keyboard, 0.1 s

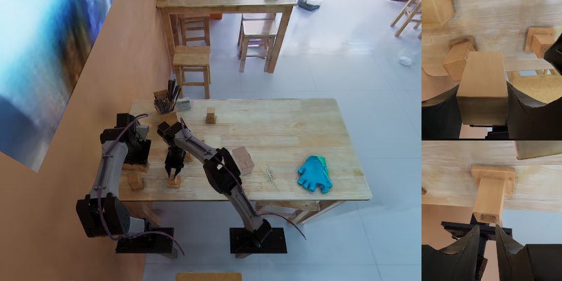R -180 912 377, -21 95 -23, 97 17 -17, 19. L -296 823 390, 2 97 25, 100 0 -9, 42. Camera 990, -1 86 52, 100 1 0

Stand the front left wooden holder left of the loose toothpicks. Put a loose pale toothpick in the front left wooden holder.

R> d8 r11 w1 L> d6 f1 s1 x16
